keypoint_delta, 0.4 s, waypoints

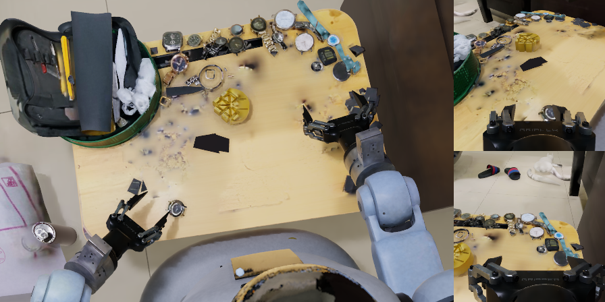R 206 1227 324, -23 61 76, 96 0 29, 103. L -147 1285 112, 48 64 60, 78 1 -63, 61. Camera 1341, 0 99 17, 100 0 0

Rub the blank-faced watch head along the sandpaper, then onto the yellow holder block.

L507532483506501483524502489
